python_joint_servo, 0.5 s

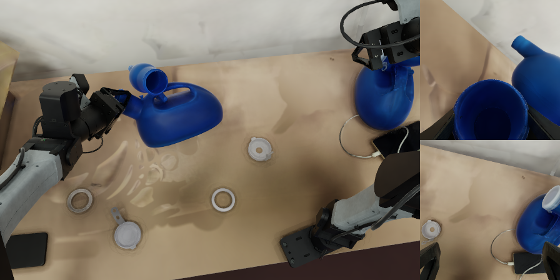R joints -41 90 110 -87 -18 -37, 278 -477 311, 49 0 -87, 1 -100 1, 98. L joints -25 108 69 5 20 -54, 450 36 136, 56 -64 -52, 3 -62 79, 52. Camera 3 1 803, 38 -17 -91, -36 -93 3
right.servo_j([-0.711, 1.570, 1.919, -1.517, -0.322, -0.651])
right.gripper.move(0.098)
left.servo_j([-0.433, 1.889, 1.211, 0.084, 0.357, -0.948])
left.gripper.move(0.052)

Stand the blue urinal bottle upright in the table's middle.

left.servo_j([-0.473, 1.909, 0.966, 0.746, 0.281, -0.712])
left.gripper.move(0.011)
